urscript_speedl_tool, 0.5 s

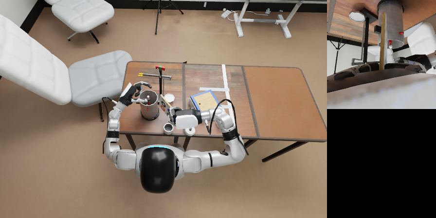R 49 773 420, -43 55 72, -85 1 -52, 7, tips -18 126 163, -20 143 169, -20 111 95, -39 113 88, -57 125 83. L -75 785 534, 99 -1 -12, 10 -46 88, 51, tips 5 100 174, 5 167 175, 13 112 98, 34 115 95, 53 125 92. Camera 1067, 0 87 49, 100 0 0

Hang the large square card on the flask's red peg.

speedl(in_tool([-0.010, 0.041, -0.016, -0.02, -0.02, -0.44]), a=5) # right
rq_move(255) # right
set_thumb([0.000, 0.000, 0.000]) # right
set_index([0.000, 0.000, 0.000]) # right
set_middle([0.000, 0.000, 0.000]) # right
set_ring([0.000, 0.000, 0.000]) # right
set_little([0.000, 0.000, 0.000]) # right
speedl(in_tool([0.003, -0.040, 0.013, 0.54, 0.20, -0.16]), a=5) # left
rq_move(176) # left
set_thumb([0.000, 0.019, -0.005]) # left
set_index([0.000, -0.018, -0.004]) # left
set_middle([0.000, 0.000, 0.000]) # left
set_ring([0.000, 0.000, 0.000]) # left
set_little([0.000, 0.000, 0.000]) # left
